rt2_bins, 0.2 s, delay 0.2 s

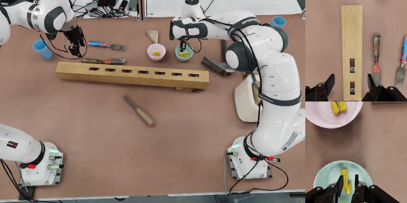R 658 -245 54, 2 1 -100, 99 -11 1, 27. L 500 325 241, 0 -1 -100, 99 -11 0, 70. Camera -200 -24 1073, 43 -2 -90, -3 -100 1

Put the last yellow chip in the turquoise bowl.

0 127 126 152 128 129 128 92 128 128 128 128 128 128 55
